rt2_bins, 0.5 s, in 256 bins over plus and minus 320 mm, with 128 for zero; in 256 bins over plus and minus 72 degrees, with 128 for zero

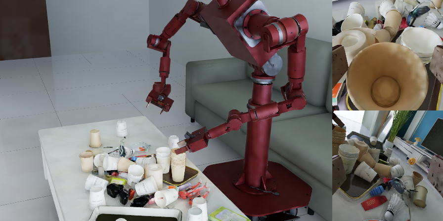R 329 -227 236, 58 81 -10, 76 -50 41, 74. L 335 146 168, 76 -44 -49, -50 -86 0, 73. Camera 964 1673 955, -33 -88 -34, -94 35 0

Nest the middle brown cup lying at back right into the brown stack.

0 128 128 128 128 128 128 0 124 130 137 128 128 128 0
